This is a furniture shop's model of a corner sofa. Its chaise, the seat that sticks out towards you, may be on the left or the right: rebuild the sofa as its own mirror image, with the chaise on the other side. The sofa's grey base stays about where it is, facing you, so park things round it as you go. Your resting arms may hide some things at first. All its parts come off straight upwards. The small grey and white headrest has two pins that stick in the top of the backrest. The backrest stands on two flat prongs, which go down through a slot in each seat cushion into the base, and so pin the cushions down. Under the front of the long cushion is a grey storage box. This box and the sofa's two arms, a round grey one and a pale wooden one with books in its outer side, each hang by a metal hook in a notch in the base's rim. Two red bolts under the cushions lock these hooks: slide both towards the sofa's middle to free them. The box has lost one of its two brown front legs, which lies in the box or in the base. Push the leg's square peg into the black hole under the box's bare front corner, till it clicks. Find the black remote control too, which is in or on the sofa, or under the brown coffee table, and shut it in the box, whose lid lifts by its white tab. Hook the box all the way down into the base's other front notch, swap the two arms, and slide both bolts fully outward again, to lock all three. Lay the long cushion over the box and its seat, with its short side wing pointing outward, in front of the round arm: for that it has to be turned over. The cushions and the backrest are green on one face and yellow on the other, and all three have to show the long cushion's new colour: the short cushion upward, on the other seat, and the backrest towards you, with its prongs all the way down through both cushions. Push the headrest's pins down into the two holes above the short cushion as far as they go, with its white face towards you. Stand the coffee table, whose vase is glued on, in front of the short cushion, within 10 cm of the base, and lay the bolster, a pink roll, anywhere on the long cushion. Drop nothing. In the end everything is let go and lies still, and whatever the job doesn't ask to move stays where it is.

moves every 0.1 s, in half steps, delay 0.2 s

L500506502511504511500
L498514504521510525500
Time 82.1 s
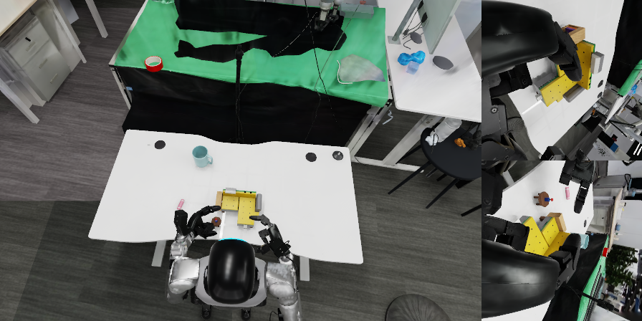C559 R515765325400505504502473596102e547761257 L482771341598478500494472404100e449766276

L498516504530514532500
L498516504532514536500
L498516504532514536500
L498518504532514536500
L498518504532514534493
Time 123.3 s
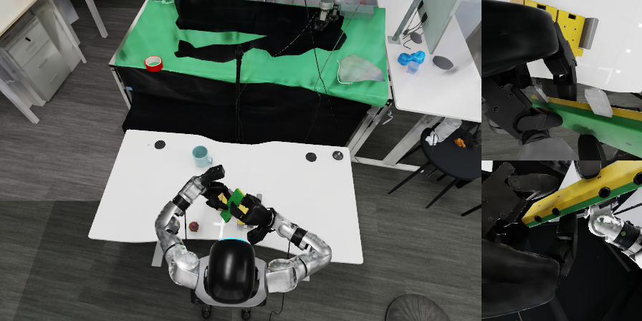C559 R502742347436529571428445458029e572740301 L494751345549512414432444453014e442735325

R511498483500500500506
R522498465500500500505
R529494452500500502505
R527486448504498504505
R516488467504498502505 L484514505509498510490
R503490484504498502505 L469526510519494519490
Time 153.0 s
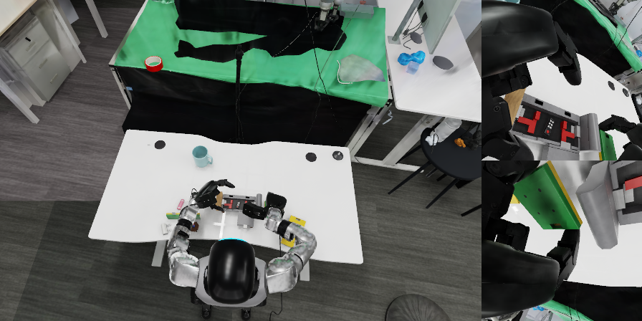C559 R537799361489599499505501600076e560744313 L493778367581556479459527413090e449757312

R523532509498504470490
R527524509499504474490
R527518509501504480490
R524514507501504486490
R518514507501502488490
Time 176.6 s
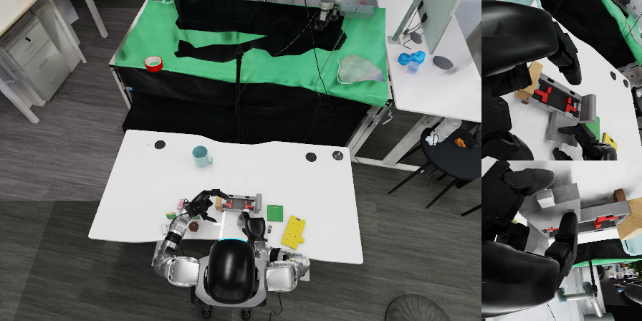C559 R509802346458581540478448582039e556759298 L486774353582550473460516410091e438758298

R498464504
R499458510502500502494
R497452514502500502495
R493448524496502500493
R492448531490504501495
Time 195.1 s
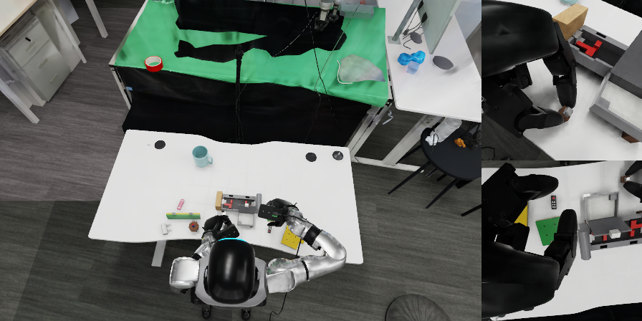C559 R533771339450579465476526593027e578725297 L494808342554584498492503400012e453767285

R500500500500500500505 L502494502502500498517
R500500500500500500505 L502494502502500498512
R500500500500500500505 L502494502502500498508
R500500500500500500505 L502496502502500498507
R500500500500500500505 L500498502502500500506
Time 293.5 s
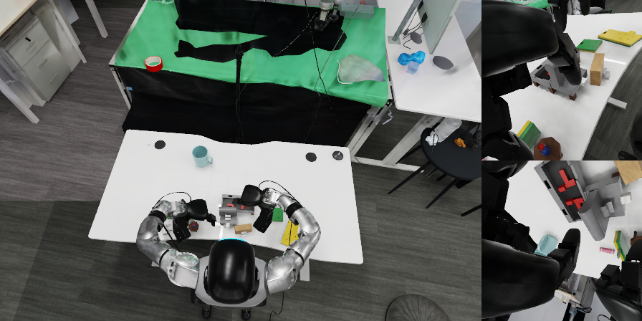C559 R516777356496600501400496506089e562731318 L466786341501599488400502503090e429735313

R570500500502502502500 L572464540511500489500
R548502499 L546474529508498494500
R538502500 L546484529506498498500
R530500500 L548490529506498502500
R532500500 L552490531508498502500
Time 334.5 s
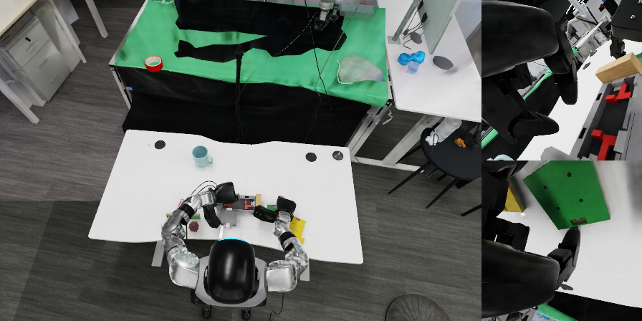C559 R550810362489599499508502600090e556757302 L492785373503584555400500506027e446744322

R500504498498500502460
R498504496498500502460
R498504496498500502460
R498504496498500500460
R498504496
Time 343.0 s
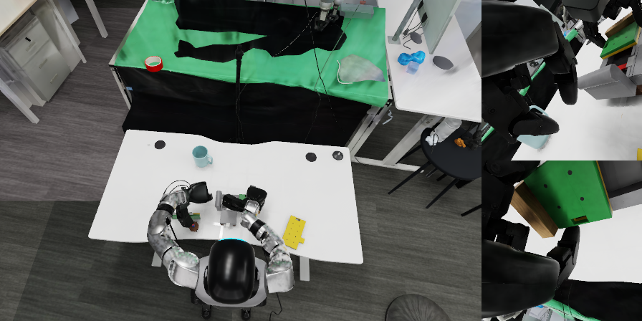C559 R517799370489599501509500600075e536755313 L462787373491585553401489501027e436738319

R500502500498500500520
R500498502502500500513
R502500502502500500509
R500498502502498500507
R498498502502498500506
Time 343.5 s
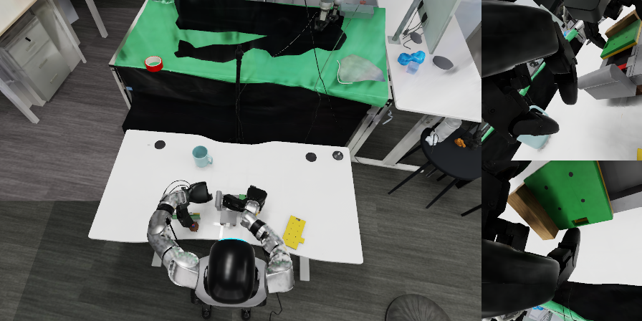C559 R517799369488599500510501600087e536755313 L462787373491585553401489501027e436738319

R498498502500498500506
R500498502500500500505
R496490504502498500505
R494482506506496500505
R492476508508496500505
R493472510508496500500
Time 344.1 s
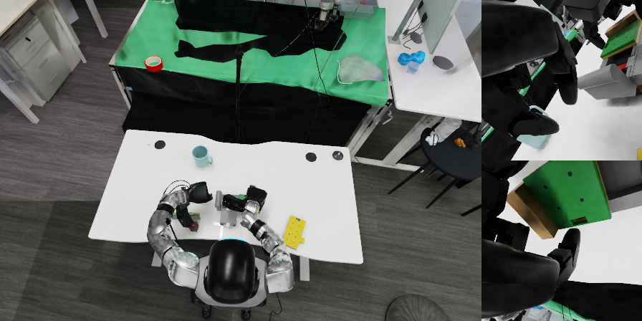C559 R517798370488599501508500600089e536755313 L462787373491585553401489501027e436738319

R504464502502498498500
R514454491498500496500
R531456482501486490500
R535464476507470488500
R540478470511460485500
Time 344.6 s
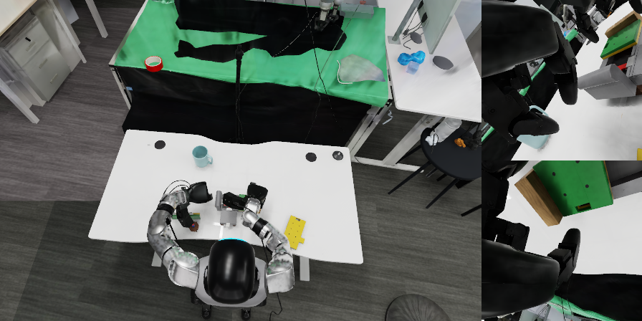C559 R518792370490599502506499600089e541754314 L462787373491585553401489501027e436738319

R538486466511456485500
R540494466513454485500
R544496467513454485500
R546502465513454485500
R552506465513454485500
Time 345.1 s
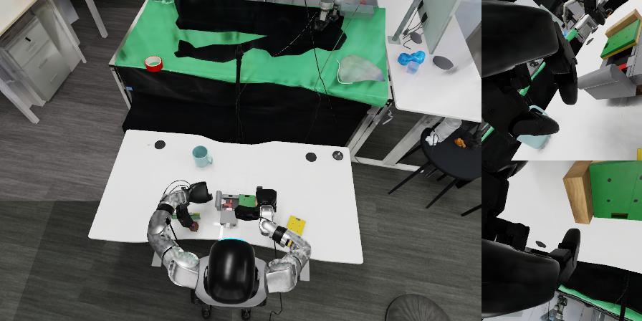C559 R531789363502600507477494597089e559751307 L462787373491585553401489501027e436738319

R558512467513456485500
R556514467511456487500
R533508480508472494500
R539512480506474494500
R553520473507472490500
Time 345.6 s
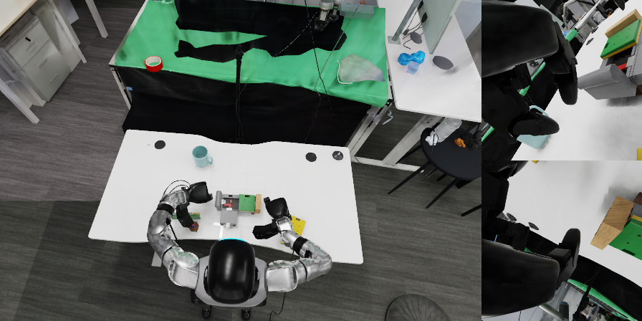C559 R544792354511598518445491583089e572744296 L462787373491585553401489501027e436738319

R549518475505478490500
R547520475505474488500
R553522473507472486500
R553522475503478486500
R545520477503480488500
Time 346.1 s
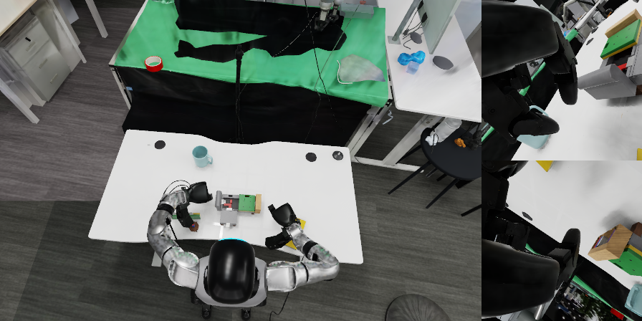C559 R552796349513596525428491569089e576740292 L462787373491585553401489501027e436738319

R545518479503480488500
R549516479503482488500
R543514482501486490500
R537512486501490490500
R535510488501492490500
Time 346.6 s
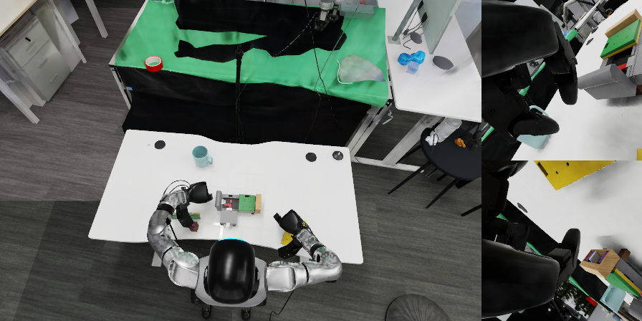C559 R559800345515594531416495554089e577738290 L462787373491585553401489501027e436738319

R533508490502494492500
R531508490502494494500
R531506490502496492500
R529506490502496492500
R526504493502496494500
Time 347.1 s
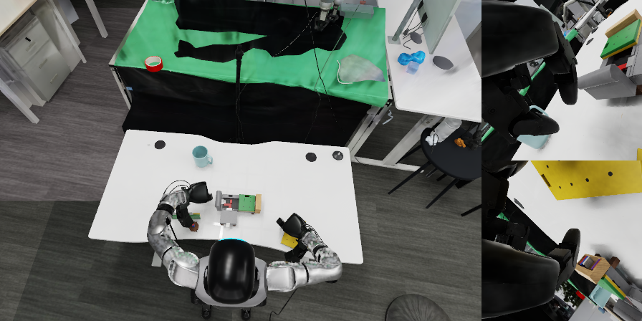C559 R563802342516593534411499546089e577738290 L462787373491585553401489501027e436738319

R526504495
R520502497
R516500501
R516498501
R516498501
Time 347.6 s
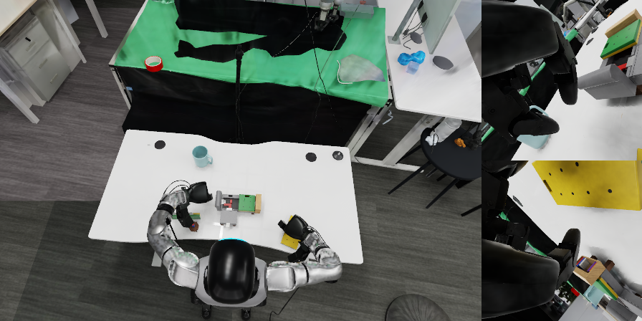C559 R564803341517592536409500542089e577738290 L462787373491585553401489501027e436738319

R516498499500506498500
R514498501
R510498501
R506498502
hold
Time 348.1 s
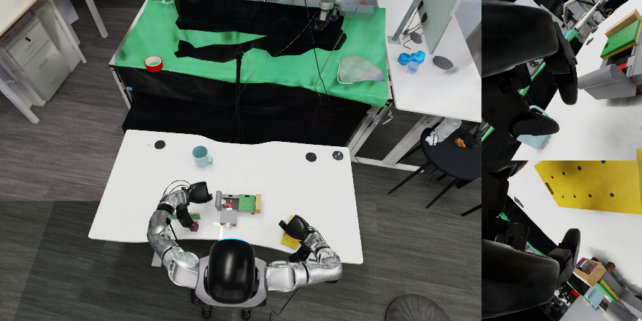C559 R566803341518592535410501543089e577738290 L462787373491585553401489501027e436738319

hold
hold
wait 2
R500514500
R500524500500498500500
R502530500
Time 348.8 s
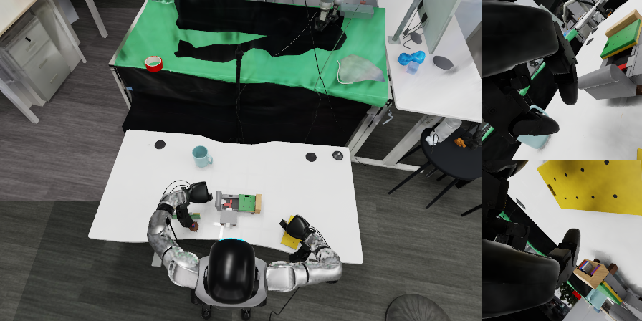C559 R566803341518592535410501544089e577738290 L462787373491585553401489501027e436738319

R502524496
R502518498
R500516498
R498518498
R498518500
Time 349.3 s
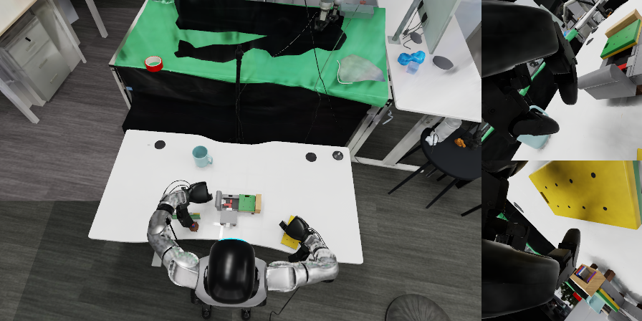C559 R566807341518592535411500545089e575742291 L462787373491585553401489501027e436738319

R498518500
R498516498
R500510498500496498460
R498504498500496498460
R498502498500496498460
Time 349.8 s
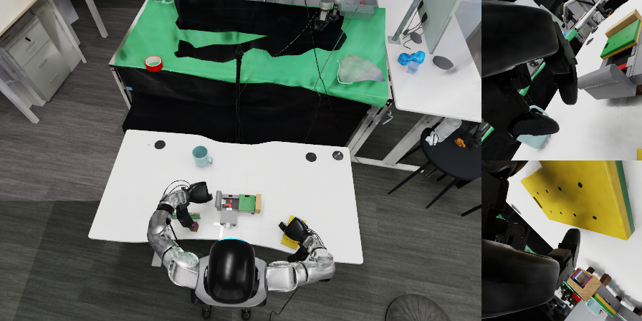C559 R566811341518592535411500545086e574744292 L462787373491585553401489501026e436738319

R500504496498496498460
R500504496498496498460
R498504496498498500460
R498504496
R498504496
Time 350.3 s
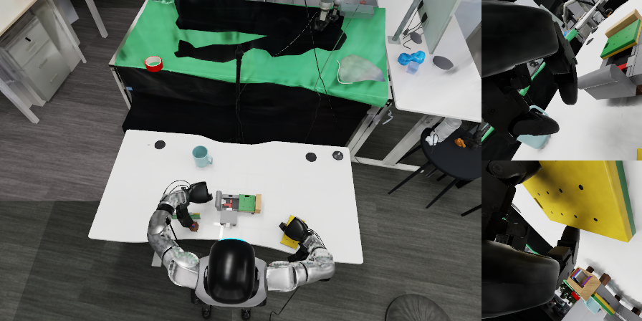C559 R566811341518591536410500544071e573744292 L462787373491585553401489501026e436738319

R498504496
R498504496
R498504498
R500502498
hold
R496488500500498502490 L508492496493496486500
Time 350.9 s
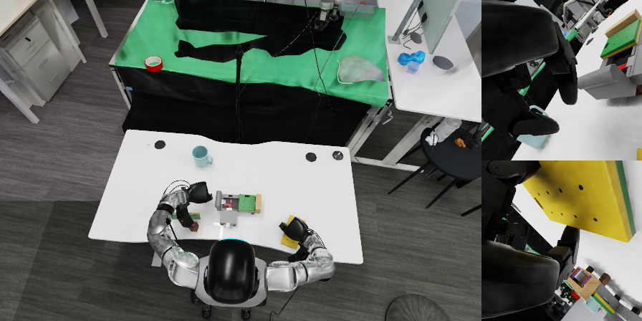C559 R566811341518591537410500543071e574744292 L462787373491585553401489501026e436738319

R492472500502496504490 L515484489486492473500
R492454502500500504490 L521480487480488463500
R497438510502504506490 L521480487478488459500
R477426525501510522490 L519480487478488459511
R464422534498514534490 L521478485478488459511
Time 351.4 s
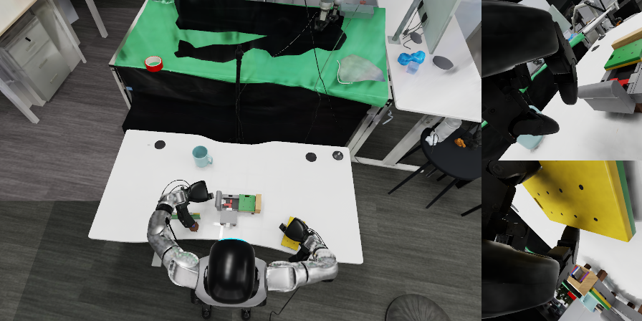C559 R566807339518593533409502542071e575741291 L464785372501589545400503497026e436738319

R464442530502510530490 L516482491486492471507
R460442530502512532490 L516484491486492473514
R454436531502516534490 L518484491484490471514
R460442528502514530490 L516484491487492475511
R454440531502514530490 L516484491484492473516
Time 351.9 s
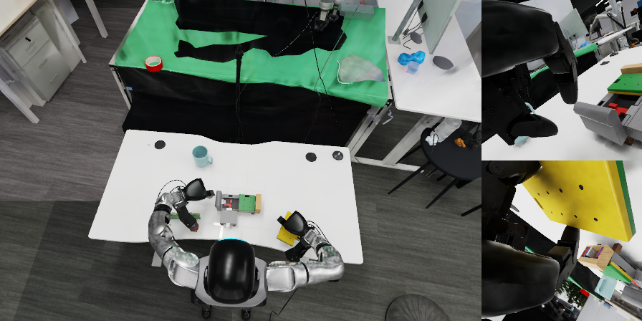C559 R560797342503596527414489550071e578735290 L468781369519592535404525487032e436739319

R446438533502516534490 L517482489484492469515
R452442531504514530490 L516486491486492473512
R450442533504516530490 L516484491486492473517
R444440533504518532490 L517482489484490469515
R452444533504516530490 L516484491486492473512
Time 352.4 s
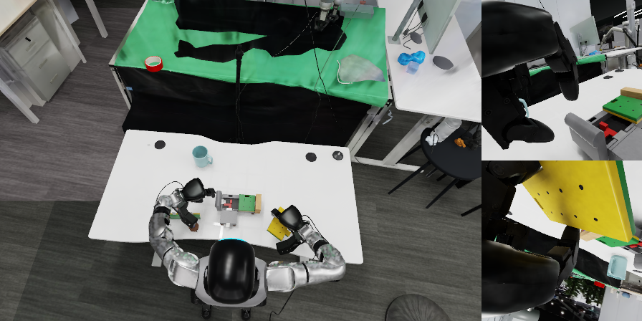C559 R549789345485596522423474559071e578733290 L471779367535590526412541478044e436741318

R446446533504516532490 L518480491486492471517
R440446533502518534490 L522476491484492469516
R450450531506516528490 L516482491486494473513
R448452533504516530490 L520478491486494471517
R442450535504520534490 L519478489484492467515
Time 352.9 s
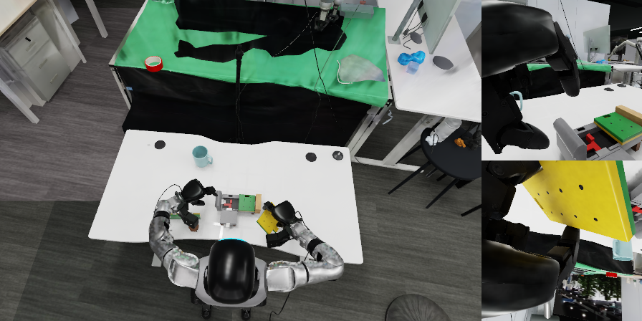C559 R537782348467592520437463568071e578735291 L473776365551584519423554466058e436744315

R452456533506516528490 L516478493488492473512
R454458535504518528490e482534509 L518476493488492471517
R446460537504520534490e473544514 L520476491484490467515
R434460542502524542490 L523476487480488461520
R442464545502526540490 L525472489480488459517
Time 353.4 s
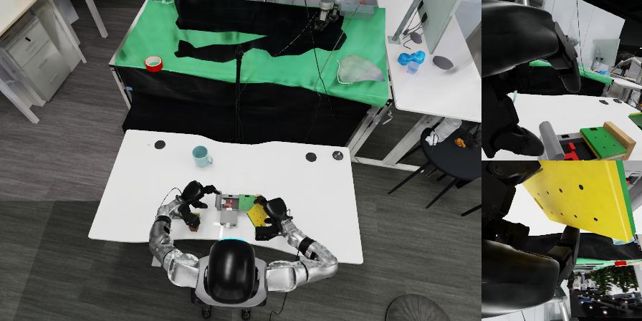C559 R527778351454586521451455575071e575740293 L476774363564576515435563456070e436747313

R445470549502528540490 L525470489482488457516
R451478553502528540490 L525470489482488457512
R457486551502526536490 L525470489480488459509
R469488550504524532490 L523474489480490461507
R482486537505518522490 L518478493486494473506
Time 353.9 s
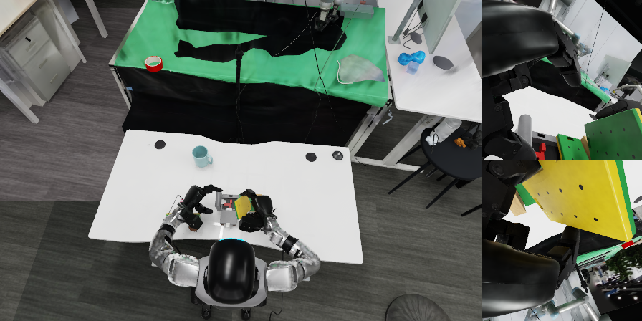C559 R509776359431568527482448584071e564753298 L481770360583554511463570439087e435752306

R499482526507512510490 L518480491488492473505
R505476518508506504490 L519478487484490469505
R503474514510504503490 L515482489489492475500
R503476514510504503490 L516480491488494473500
R503476512508504504490 L516484491488494473500
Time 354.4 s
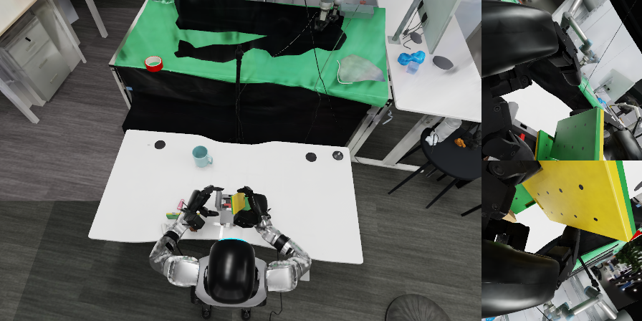C559 R505777363427561531494449585071e558757300 L485766358592536512483567428090e436755301

R503476512508504504490 L513486489487494475500
R500478508506502504490 L512486491489494479500
R500486506 L513486489491496480500
R500492502 L515486489491496478500
L517486487491496480500
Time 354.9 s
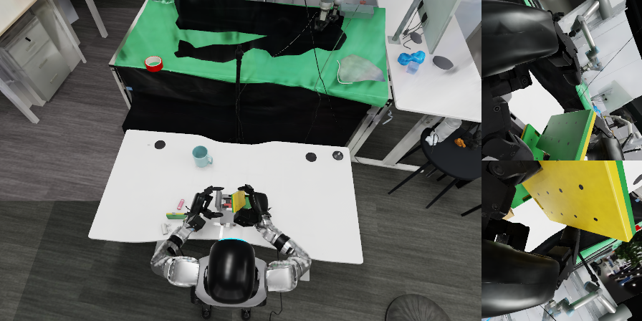C559 R505775364427559534496446584071e558757300 L487764357597521515499562421090e437757298

L513490489493498486500
L510494491498500492500
L508496492
L506498492
L506498492
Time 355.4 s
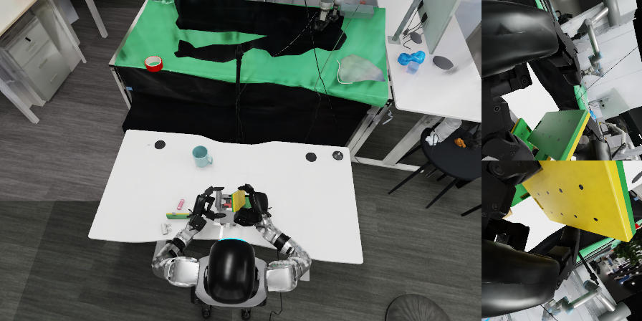C559 R505774364427559535496445584071e558757300 L488762356598512518508558419090e438759297

L506498492
L506498494
L504500496
hold
hold
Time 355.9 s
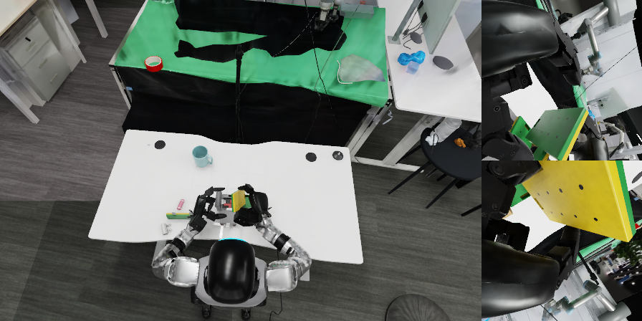C559 R506774364427559535496445584071e558757300 L489762355598511517508558419090e438759296

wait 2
L516502501
L530504502
L526506503
L522508505
L522508505
L524506505
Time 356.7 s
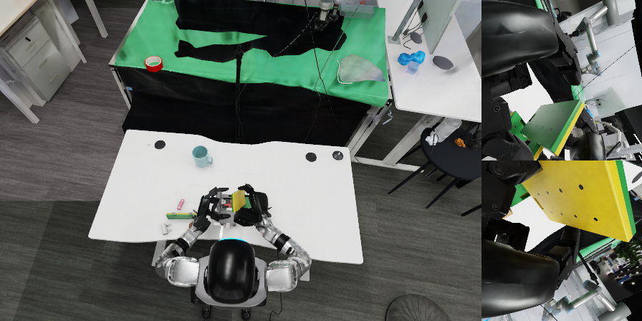C559 R506774364427559535496445584071e558757300 L493762355598510517508558419090e440760297

L516508505
L514506505
L514506505
L516506505
L518506505
